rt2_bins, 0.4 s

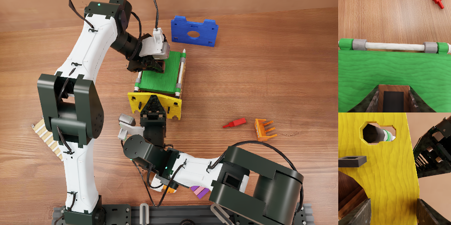R 312 75 125, 99 1 -17, 17 -4 98, 45. L 428 57 131, -11 -66 -74, -99 17 0, 26. Camera 50 10 786, 33 3 -94, -1 -100 -4

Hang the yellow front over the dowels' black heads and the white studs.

0 129 128 127 127 127 128 255 128 128 128 128 128 128 255
